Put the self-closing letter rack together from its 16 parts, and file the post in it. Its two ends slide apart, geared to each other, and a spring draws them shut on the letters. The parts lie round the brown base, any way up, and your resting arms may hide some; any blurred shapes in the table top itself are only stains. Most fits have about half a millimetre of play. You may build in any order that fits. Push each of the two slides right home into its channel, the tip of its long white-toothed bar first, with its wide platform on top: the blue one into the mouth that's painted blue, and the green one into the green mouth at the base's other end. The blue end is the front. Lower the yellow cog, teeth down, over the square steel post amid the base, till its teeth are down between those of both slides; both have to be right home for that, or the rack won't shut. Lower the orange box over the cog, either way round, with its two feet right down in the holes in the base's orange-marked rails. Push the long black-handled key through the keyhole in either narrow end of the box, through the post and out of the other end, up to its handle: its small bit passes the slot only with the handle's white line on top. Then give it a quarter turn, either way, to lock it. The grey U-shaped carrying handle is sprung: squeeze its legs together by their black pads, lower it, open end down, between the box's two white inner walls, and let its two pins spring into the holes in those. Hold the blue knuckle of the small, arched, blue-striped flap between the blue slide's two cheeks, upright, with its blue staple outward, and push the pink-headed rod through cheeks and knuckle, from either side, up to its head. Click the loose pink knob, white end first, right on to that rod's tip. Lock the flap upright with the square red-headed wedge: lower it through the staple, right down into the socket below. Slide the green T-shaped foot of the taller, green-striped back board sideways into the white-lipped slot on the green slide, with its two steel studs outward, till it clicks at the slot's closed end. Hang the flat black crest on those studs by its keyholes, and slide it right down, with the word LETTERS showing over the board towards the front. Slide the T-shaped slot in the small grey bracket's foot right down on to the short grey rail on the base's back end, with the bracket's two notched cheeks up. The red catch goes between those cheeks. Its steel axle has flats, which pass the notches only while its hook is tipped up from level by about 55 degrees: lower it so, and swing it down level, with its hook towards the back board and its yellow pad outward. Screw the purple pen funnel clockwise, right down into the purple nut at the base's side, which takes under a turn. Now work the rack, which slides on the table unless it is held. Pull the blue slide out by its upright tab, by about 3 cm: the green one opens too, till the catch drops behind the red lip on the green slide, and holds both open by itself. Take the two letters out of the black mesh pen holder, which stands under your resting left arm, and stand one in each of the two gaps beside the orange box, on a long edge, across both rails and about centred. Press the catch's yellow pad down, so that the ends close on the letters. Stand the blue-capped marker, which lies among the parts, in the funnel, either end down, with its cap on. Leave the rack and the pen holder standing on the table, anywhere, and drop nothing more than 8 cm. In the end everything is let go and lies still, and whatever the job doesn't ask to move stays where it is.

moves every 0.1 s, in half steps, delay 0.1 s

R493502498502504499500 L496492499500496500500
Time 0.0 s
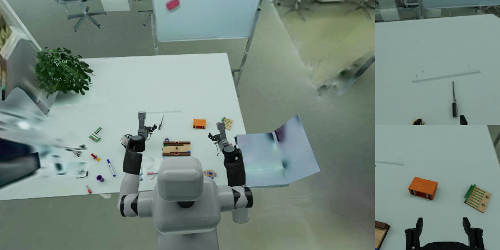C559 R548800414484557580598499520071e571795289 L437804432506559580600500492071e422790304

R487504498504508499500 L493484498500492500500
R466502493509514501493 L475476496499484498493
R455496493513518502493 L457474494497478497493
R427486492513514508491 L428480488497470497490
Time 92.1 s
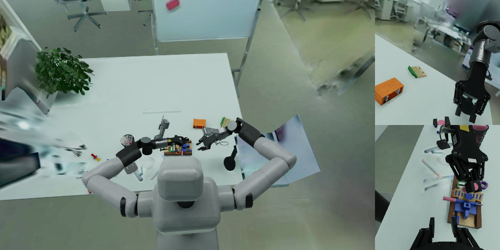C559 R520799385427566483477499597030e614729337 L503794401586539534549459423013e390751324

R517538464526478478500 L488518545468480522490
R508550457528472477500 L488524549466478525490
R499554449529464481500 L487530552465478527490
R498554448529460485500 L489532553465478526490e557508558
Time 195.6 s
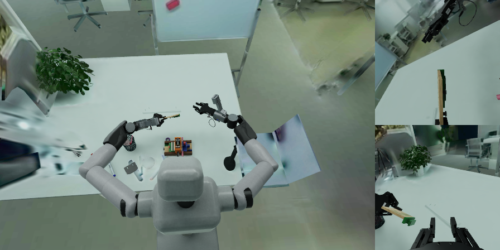C559 R514772450418515555557516581026e602754341 L465791438574542552521560422006e390739331

L467514497505536538495
L473512501505536538495
L478512497505538538495
L485512499505536538495
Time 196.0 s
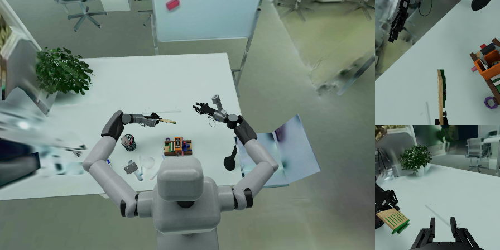C559 R514773450418515555556516581026e602754341 L459795436572561533481563424006e395735338

L489514498505536538495
L495512498505538537495
L497514497505538537495
L504514499505538537495
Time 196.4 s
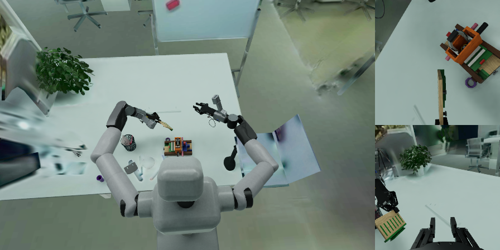C559 R514773450418515555556516581026e603754341 L457798434558580514441553439006e406730348

L509514497504538539495
L516514496505536537495
L520514497504536535495
L521518494505536537495
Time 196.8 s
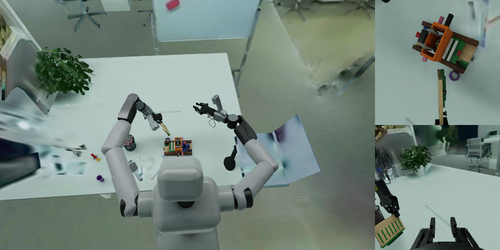C559 R514773450418515555556516581026e603754341 L459802433537593504415535460006e419727355

L528516496505536537495
L532516495503534533495
L535516496503532531495
L534516494504528528495
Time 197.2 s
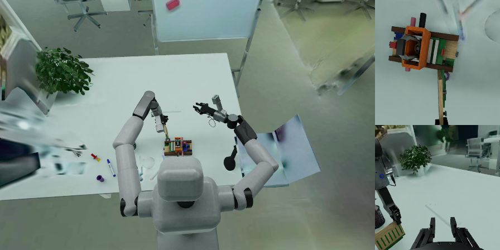C559 R514773450418515555556516581026e603754341 L464805432516599500403516481006e430725358

L537516495503526525495
L546520492501516515495
L554526491501506508495e548504504
L543526489e535502502
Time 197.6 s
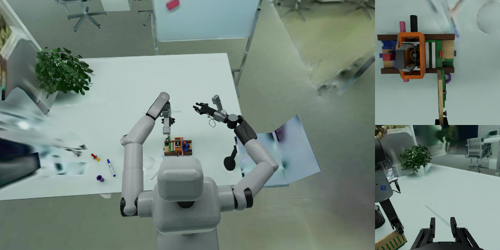C559 R514773450418515555556516581026e603754341 L474809430502600501400502495006e441726360

L533520492
L517514494
L512514491
L502510495
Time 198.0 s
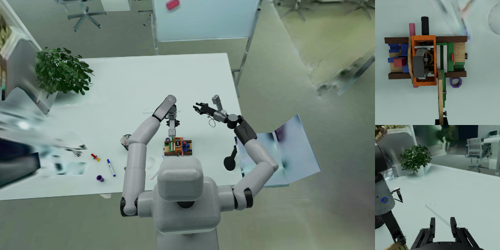C559 R514773450418515555556516581026e603754341 L479812429501600501400501496006e445726360

L497506499
L497504499
hold
hold
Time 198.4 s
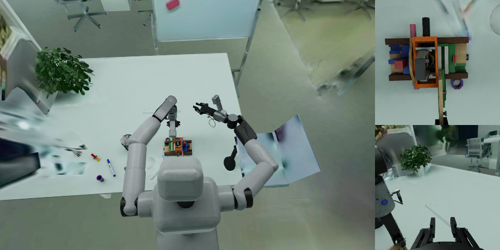C559 R514773450418515555556516581026e603754341 L479812429500600501400500496006e445726360

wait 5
L499500496
L498500494
L499498492
L499498492
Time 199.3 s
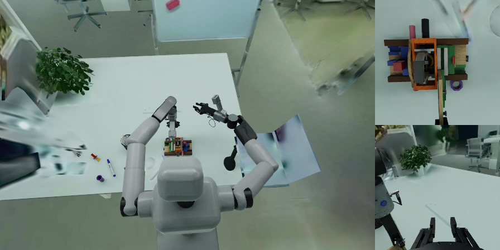C559 R514773450418515555556516581026e603754341 L479813428500600501400501496006e443726360

L499498492
L499498492
L500498487
L501498485
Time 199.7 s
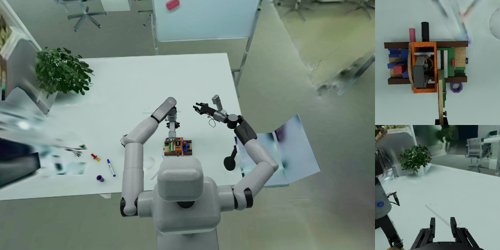C559 R514773450418515555556516581026e603754341 L479813426500600501400501496006e440725360

L500500489
L501500496
hold
hold
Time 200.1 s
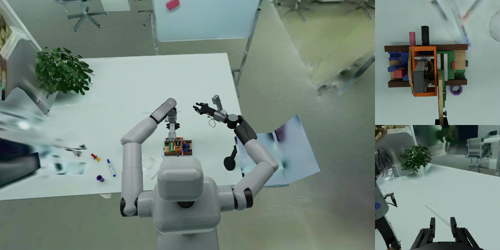C559 R514773450418515555556516581026e603754341 L479813425500600501400500496006e438724360

hold
L502500493
L502500487
L501500485
L501500485
L502500487
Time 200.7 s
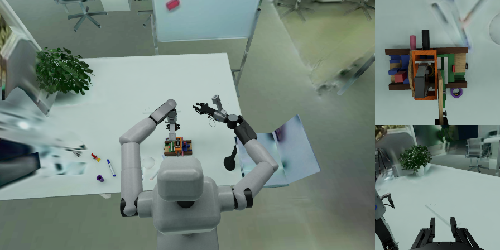C559 R514773450418515555556516581026e603754341 L479813423500600501400500496006e436723360

L502500487
L501500485
L500500483e490480497
L500500483e490478497
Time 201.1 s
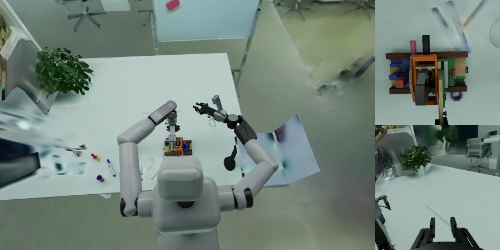C559 R514773450418515555556516581026e603754341 L479813420500600501400501496006e434721359

L501500485
L501500485
L501500485
L501500485
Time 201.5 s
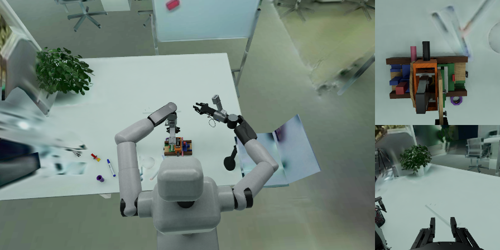C559 R514773450418515555556516581026e603754341 L479813417500600501400500496006e432718359

L501500485
L501500485
L500500483
L500500487e497484497
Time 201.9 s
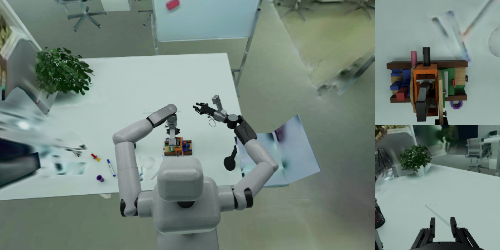C559 R514773450418515555556516581026e603754341 L479813414500600501400501496006e430717358

L500500487e499482498
L500500487
L502500487
L502500493
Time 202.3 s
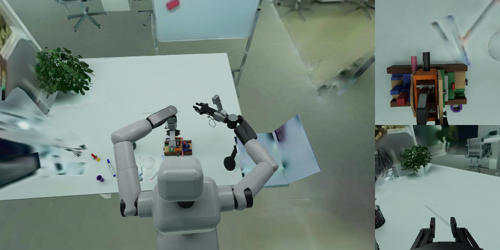C559 R514773450418515555556516581026e603754341 L479813412500600501400500496006e429715358

L501500496
L501500496
L501500496
hold
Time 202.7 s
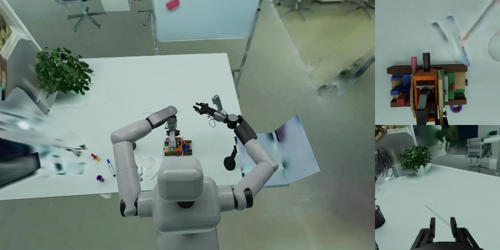C559 R514773450418515555556516581026e603754341 L479813411500600501400500496006e429715358

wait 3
L501500497500502500523
L501500497500502500523
L501500502502500499518
L499500504
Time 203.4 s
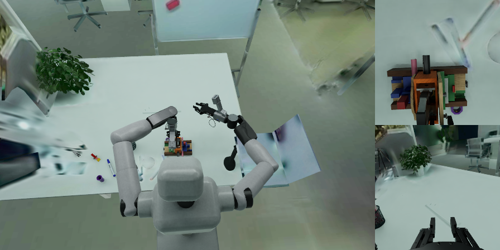C559 R514773450418515555556516581026e603754341 L479813410500600501400501497027e428714358

hold
hold
hold
hold
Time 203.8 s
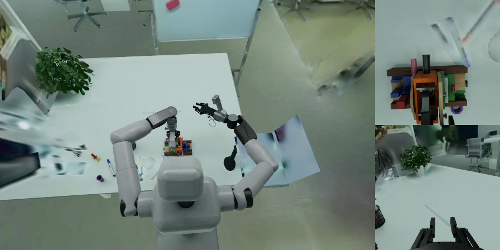C559 R514773450418515555556516581026e603754341 L479813411501600501400501497027e428714357

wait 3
L500488500
L500476500
L500456500
L500446500
L501446502499498498500
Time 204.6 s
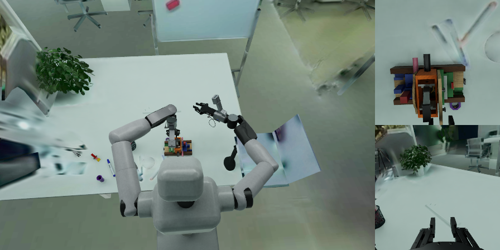C559 R514773450418515555556516581026e603754341 L479807411501600501400501496027e427711357

L500452500
L490468495495490493505e491466488
L481482490493484488505e478472487
L450492480491476486508
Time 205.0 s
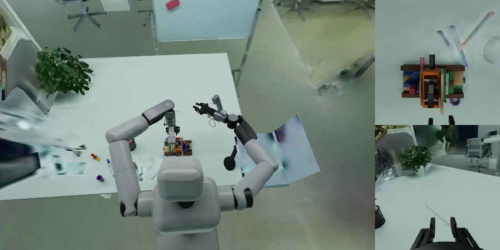C559 R514773450418515555556516581026e603754341 L479799410505600499401505491030e424706355

L439494467487468481505
L415498454486460479508
L399500443486456478506
L387504435486454479508
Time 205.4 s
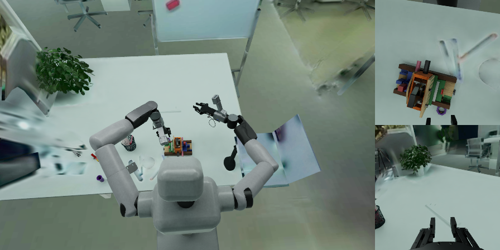C559 R514773450418515555556516581026e603754341 L463798401522597493409518462040e406705344

L384506433488454483505
L386508431487454488507
L386508433488454490505e412538387
L386510433488454491507e423548381
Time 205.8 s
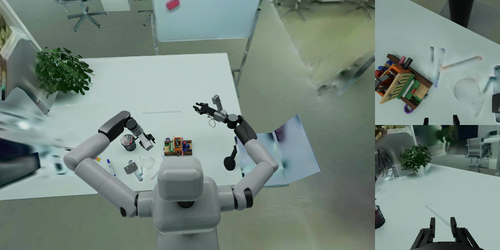C559 R514773450418515555556516581026e603754341 L439799388533594494428521433047e386709323

L386512433489454493505
L387512435490456497506
L386512437492456501500
L387514435491456505505
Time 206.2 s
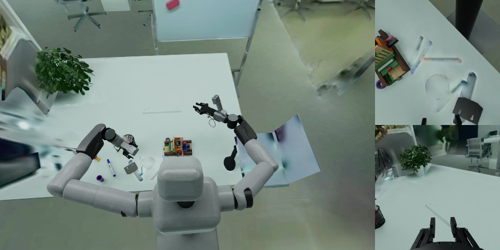C559 R514773450418515555556516581026e603754341 L415802374536593499454516413054e376718300

L389514434492456507500
L390514438493456509500
L391516440493456511500
L396516442492460513500
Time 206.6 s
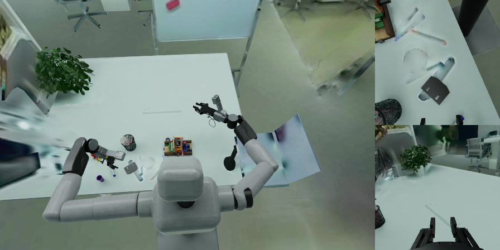C559 R514773450418515555556516581026e603754341 L391805362528596503483509402057e374726281

L400520441491462516500
L409524442490466520500
L421522448492470520500
L441518462493476517500
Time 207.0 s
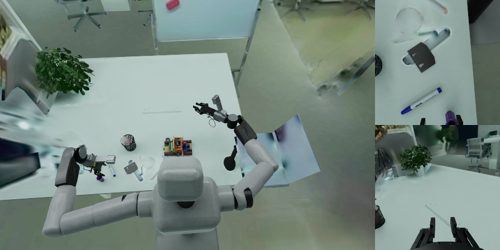C559 R514773450418515555556516581026e603754341 L372809351513599504507503400057e376728271

L453518470493478515500e502484489
L472516480494484513500e499478498
L482516481493488511500
L495512491496494508500
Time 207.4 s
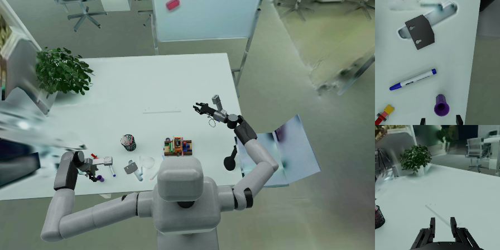C559 R514773450418515555556516581026e603754341 L364812347503600501520501402057e376726268

L499506498498498505500
L501504497
L504502499
L504502499
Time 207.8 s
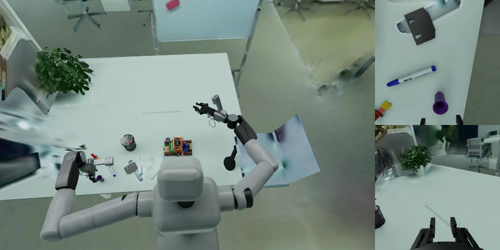C559 R514773450418515555556516581026e603754341 L364813346500600500522500402057e376726268

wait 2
L502520499
L502532499
L501528496
L501524497
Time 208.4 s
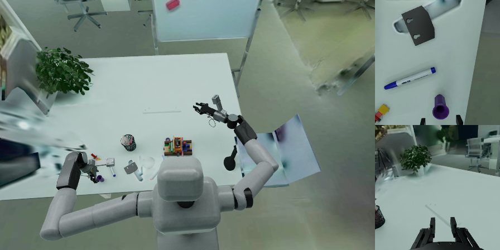C559 R514773450418515555556516581026e603754341 L364817346500600500521500402057e376725269

L500522500
L500520500
L500516500
L502516499e497488510
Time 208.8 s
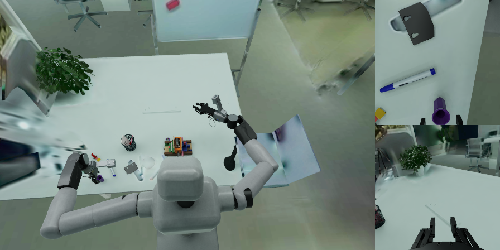C559 R514773450418515555556516581026e603754341 L364821346500600500521500402057e376725271

L502516499e497488510
L501516496
L499510498
L500504500
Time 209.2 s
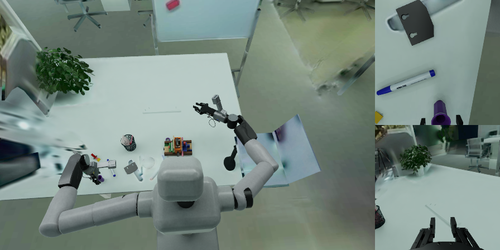C559 R514773450418515555556516581026e603754341 L364824346500600500521500402057e375724272

hold
L501500502500498500460
L501500502500498500460
L500500500500500500460
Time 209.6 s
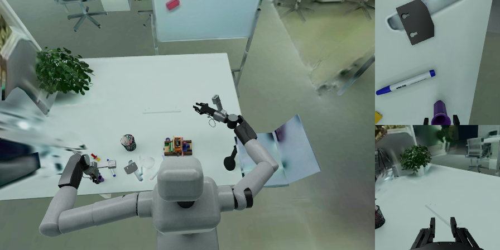C559 R514773450418515555556516581026e603754341 L364824346500600500522500402035e375724272

L500500500500500500466
L500500500500500500466
L500500500500500500466
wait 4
L500490500
L500478500
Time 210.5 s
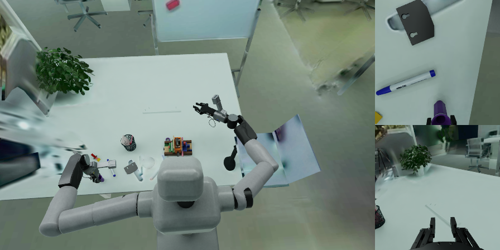C559 R514773450418515555556516581026e603754341 L364824346500600499522499402035e375724272

L499462503
L499452504
L509450512505498496490
L517452517504498494490
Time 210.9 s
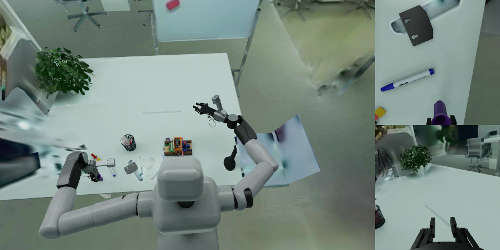C559 R514773450418515555556516581026e603754341 L365817346501600499522499402035e376724270

L536454529504498492490
L554454542505498492490e496488518
L577456559504500492490e492490537
L592464565500500494490
